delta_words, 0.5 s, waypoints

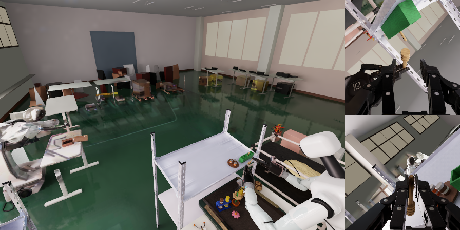R 753 1012 1234, -84 -27 47, 14 72 68, 8. L 674 1047 1151, 36 10 93, -68 -65 33, 36. Camera 1421, 0 42 91, 100 0 0

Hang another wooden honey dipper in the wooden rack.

R left 4 up 1 near 5 ccw 1 tipleft 1 close 8 L right 24 up 3 away 43 tipaway 0 open 1
